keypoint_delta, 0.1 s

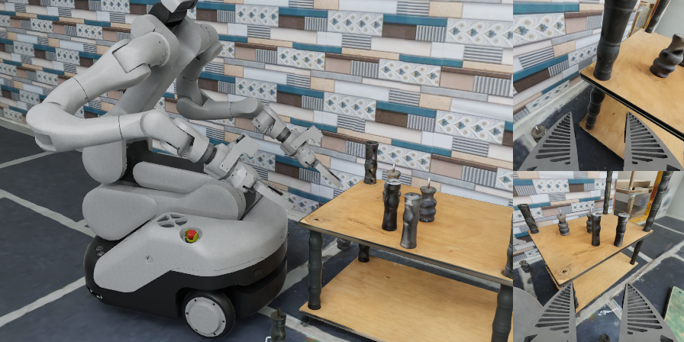R 72 624 1485, 79 58 18, 25 -4 -97, 87. L 286 758 1971, 75 65 -13, -3 -17 -99, 89. Base. Camera 1118, 0 34 94, 100 0 0

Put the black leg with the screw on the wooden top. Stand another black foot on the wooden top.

R492513493498500506502499497 L495509510503502503497501512 B500500500
